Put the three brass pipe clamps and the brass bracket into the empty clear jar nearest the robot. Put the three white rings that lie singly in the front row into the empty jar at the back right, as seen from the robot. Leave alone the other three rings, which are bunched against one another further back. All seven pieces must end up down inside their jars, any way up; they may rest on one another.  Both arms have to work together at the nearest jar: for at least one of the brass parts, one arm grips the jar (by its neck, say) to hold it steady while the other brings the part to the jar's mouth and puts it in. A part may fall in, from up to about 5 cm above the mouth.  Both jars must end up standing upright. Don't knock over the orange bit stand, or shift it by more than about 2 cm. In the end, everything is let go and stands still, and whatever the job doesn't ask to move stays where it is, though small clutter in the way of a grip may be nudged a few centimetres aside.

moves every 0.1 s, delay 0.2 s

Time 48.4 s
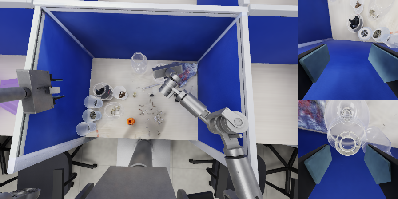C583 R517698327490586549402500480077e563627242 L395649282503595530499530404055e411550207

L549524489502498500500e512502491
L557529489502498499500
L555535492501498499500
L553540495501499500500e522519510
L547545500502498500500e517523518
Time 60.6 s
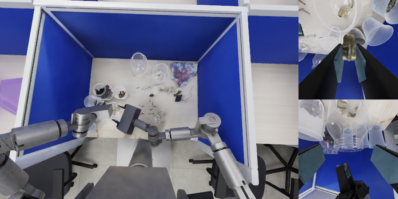C583 R445701254425559529464499407082e562654233 L427691267494590542401500487017e397573234

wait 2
R495504501
R491508502
R488510503
R486511504
R489509503e488510491
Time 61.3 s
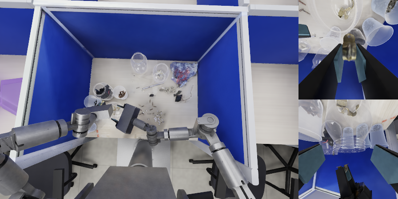C583 R443703255425559529463499407082e560655232 L427691267494590542401500487017e397573234

R492506502e492510491
R493505502
R494504502
R497502501501500500495
R499501500501500500495
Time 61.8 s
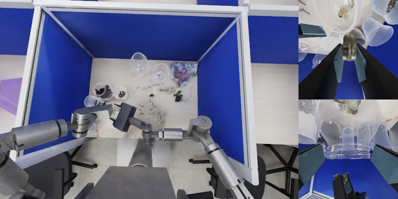C583 R438707257425559529463499407082e555658229 L427691267494590542401500487017e397573234

R500500500500500500494
R500500500500500500495
R500500500500500500495
R500500500500500500507
hold
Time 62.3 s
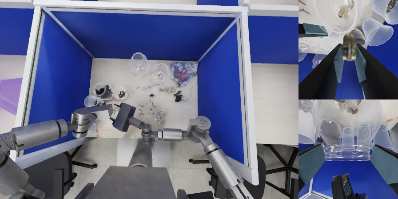C583 R437707257424558530464500407079e554659228 L427691267494590542401500487017e397573234

hold
hold
L505502495498500500490
L509504491496500500490
L513508486493500499490
L517512482491500499490
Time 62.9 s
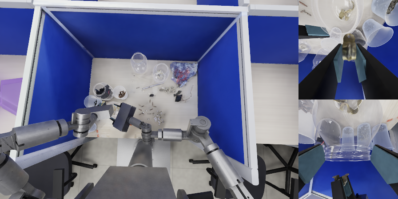C583 R437707257424558530464500407079e554659228 L429692265494592540401500487018e397574235

L512513487494500499490
L507513493
L502507497
hold
hold
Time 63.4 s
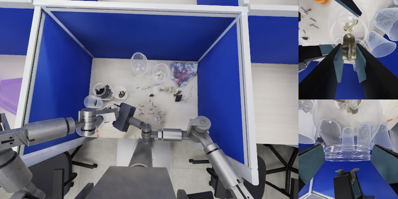C583 R437707257424558530464500407079e554659228 L434698259495595532401499487018e399578237

hold
L500500500499500500516
L500500500499500500516
L500500500500500500508
hold
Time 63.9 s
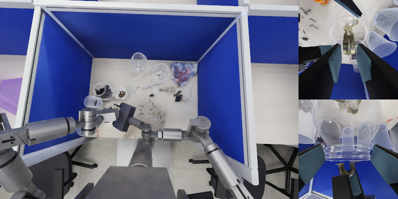C583 R437707257424558530464500407079e554659228 L434698260495595531401500487029e399578237

hold
hold
L500492500
L500483501
L494473506
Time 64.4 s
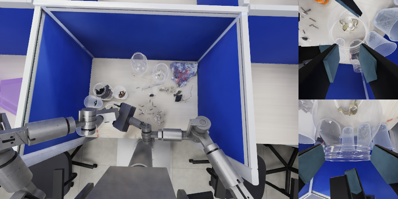C583 R437707257424558530464500407079e554659228 L434697260495595531401499487033e398578237

L488466511
L487473512
L489484511
R500500500500500500514 L494493506
Re500505497 L499498502
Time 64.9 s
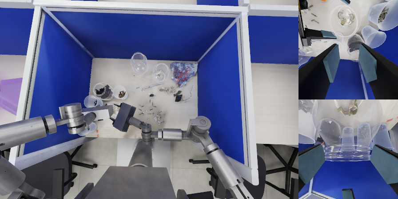C583 R437707257424558530464500407079e554659228 L429684264495595531401499487033e388572234

Re500505497
hold
hold
hold
R504497498
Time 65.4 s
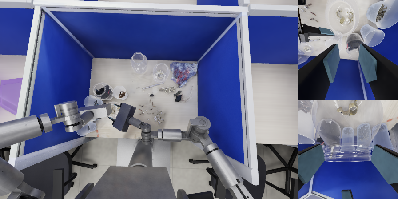C583 R437707257425559530463500407082e554660228 L428683265495595531401500487033e385572234

R508493496
R513489495
R518486493
R515489495
R511492497
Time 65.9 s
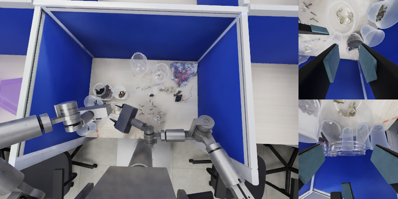C583 R443703254425559529464500407082e558660229 L428683265495595531401499487033e385572234

R506495499
R501499500e501505497
Re499505496
hold
hold
